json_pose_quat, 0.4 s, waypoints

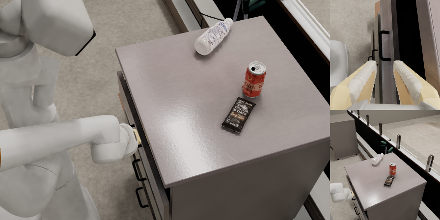R 265 -69 -59, 29 52 -81, 95 -8 29, 28. Camera 111 -797 1018, 22 58 -78, 93 -36 0
{"arm": {"position": [0.265, -0.069, -0.059], "rotation": [0.086, -0.672, -0.672, -0.299], "gripper": 0.028}}

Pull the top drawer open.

{"arm": {"position": [0.277, -0.012, -0.149], "rotation": [0.102, -0.649, -0.682, -0.322], "gripper": 0.027}}
